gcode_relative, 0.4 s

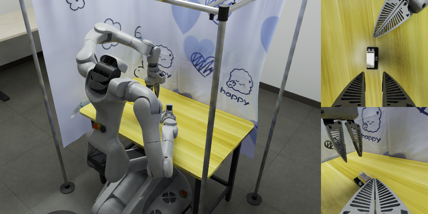R 440 36 69, 68 65 -35, 66 -75 -10, 0. L 461 156 119, 0 0 -100, -100 9 0, 50. Camera -849 -995 1239, 63 53 -56, 64 -77 0

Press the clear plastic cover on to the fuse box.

T1 G91 G1 X-0.9 Y-0.3 Z-1.0 A-0.2 B0.1 C0.1 S0.0
T2 G91 G1 X0.7 Y0.6 Z0.5 A-0.1 B-0.1 C0.2 S51.7
